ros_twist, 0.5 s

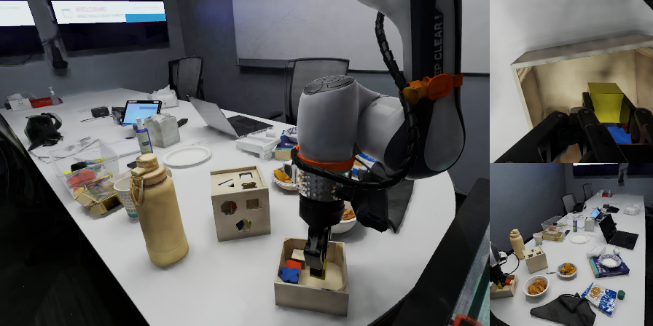R 287 206 62, -1 2 -100, -36 93 2, 29. Camera 70 558 476, 69 -59 -42, -68 -73 -8

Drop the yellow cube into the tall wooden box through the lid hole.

twist: {linear: {x: 0.128, y: -0.032, z: 0.154}, angular: {x: 0.00, y: 0.01, z: 0.33}}
gripper: {position: 0.000}
